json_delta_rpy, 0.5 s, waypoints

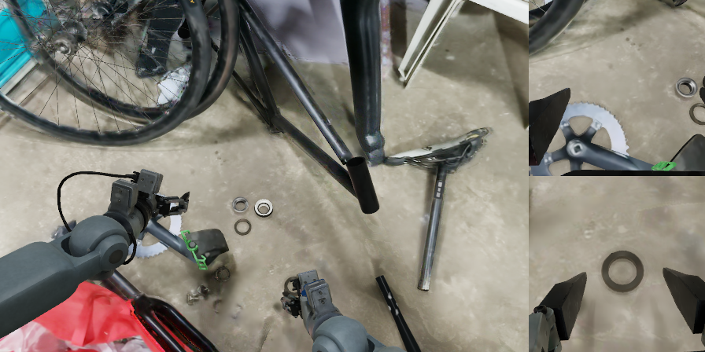R 404 -115 66, 55 20 -81, 34 -94 0, 66. L 584 193 220, 72 -19 -67, -26 -97 0, 101. Camera 100 -45 1196, 47 2 -88, 4 -100 0

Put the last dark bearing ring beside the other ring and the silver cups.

{"right": {"position": {"x": 14.5, "y": 6.8, "z": -54.7}, "rotation": {"roll": 0.0, "pitch": 0.3, "yaw": -0.2}}, "left": {"position": {"x": -0.1, "y": 0.1, "z": -0.2}, "rotation": {"roll": 0.1, "pitch": 0.0, "yaw": 0.1}, "grip": 1.00}}
